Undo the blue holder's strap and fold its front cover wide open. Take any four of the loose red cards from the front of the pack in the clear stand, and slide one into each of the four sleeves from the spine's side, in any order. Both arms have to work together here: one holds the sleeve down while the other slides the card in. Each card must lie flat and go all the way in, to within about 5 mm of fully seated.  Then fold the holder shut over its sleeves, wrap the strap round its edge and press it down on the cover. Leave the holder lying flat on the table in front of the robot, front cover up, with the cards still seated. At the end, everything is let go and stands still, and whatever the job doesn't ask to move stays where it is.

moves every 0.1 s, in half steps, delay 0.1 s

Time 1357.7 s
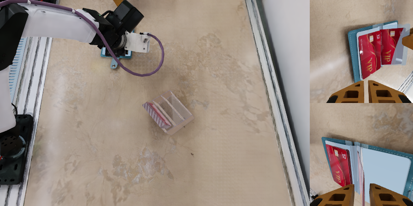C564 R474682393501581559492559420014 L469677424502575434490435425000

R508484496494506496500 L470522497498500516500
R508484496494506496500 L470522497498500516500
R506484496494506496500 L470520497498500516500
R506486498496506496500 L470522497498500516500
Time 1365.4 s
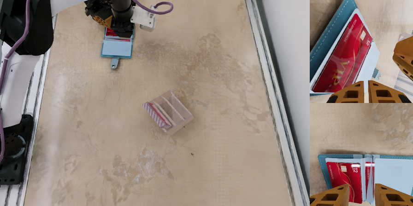C564 R478679400502598518489518402024 L464682406556559442541419458000

R498504494 L510488496
R500502494 L510488496
R500502496 L510488496
R500502496 L510488496
R496500490514498498500 L510488496
R494500484528498497500 L510488496
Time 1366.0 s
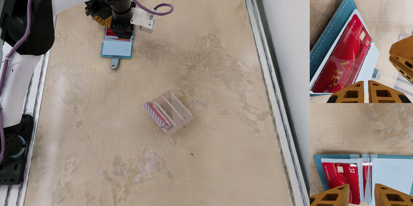C564 R478681399501599516489516402024 L464682406557559442541419458000

R490490484542496495500 L508488494502506498500
R510450506560498485500 L506488490506514500500
R522430524570496479500 L500498488518526506500
R516438526570494481500 L486516490530536515500
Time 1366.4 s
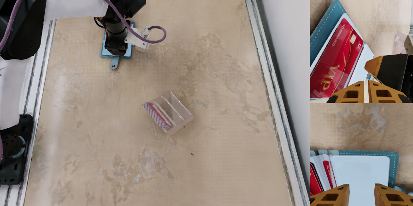C564 R472688389498597522486522403024 L466679404557557441538418457000

R513446528568494481500 L474528492536544521500
R514444526570494481500 L464540495540548527500
R514440526570494481500 L456548499541550529500
R510442520568496483500 L452546501543550531500
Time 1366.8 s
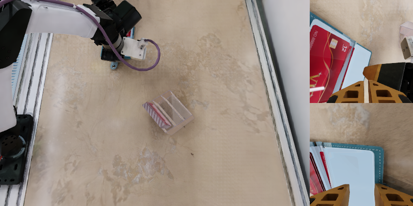C564 R471688387501590544486544411024 L469677401547567442530426440000

R506448512564494485495 L452544505543550529500
R502452506562496485495 L454542509545548529500
R498456502556496487500 L450542509543546529500
R496458500550496489500 L448540511540542527500
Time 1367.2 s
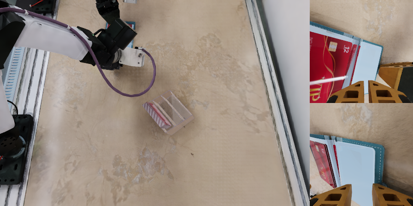C564 R470687386505575566488566425020 L468679400531580448520441422000

R496460500544496491500 L450538515538536525500
R496464502532496495500 L454536517540538525500
R498466506522496496500 L456532515542540527500
R498470506514496496500 L458530513544544527500
